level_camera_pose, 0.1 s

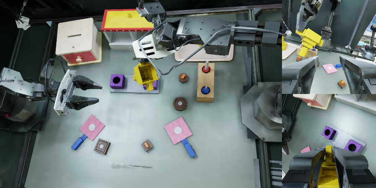R -114 629 353, -59 78 20, 78 49 39, 12. L -254 642 252, 100 -1 -8, -8 -26 -96, 41. Camera 854, -17 92 35, 98 18 0
R472657338441578520578549539012 L436660313600499492492474404041

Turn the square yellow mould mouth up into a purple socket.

R472661344463592515592534518000 L436661313600500492492474404041
